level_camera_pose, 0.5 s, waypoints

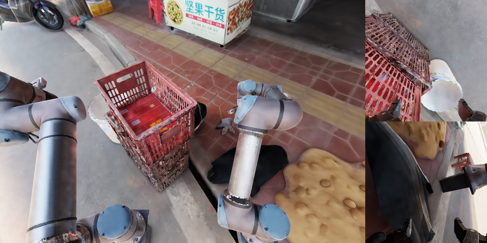R 367 903 634, -6 61 -79, -36 -75 -56, 69. L -479 528 488, 3 87 49, -100 1 4, 87. Camera 1137, -1 78 63, 100 2 0
R592726409494561421464425444069 L380632372503587549400501504087

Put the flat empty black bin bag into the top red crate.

R589756417522534409490407463070
